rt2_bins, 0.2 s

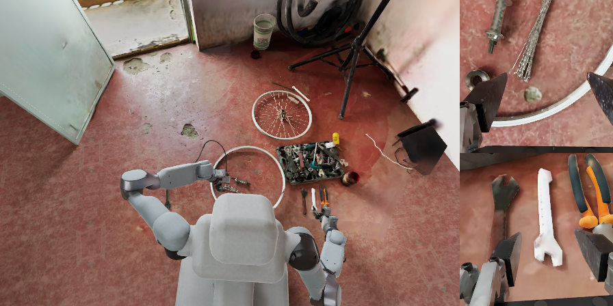R 272 -540 62, 70 1 -72, -1 -100 -1, 53. L 351 82 179, -2 -35 -94, -100 1 1, 75. Camera -21 31 1557, 40 2 -92, 6 -100 0

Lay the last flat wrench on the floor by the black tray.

0 128 128 160 128 128 128 120 128 128 128 128 128 128 67
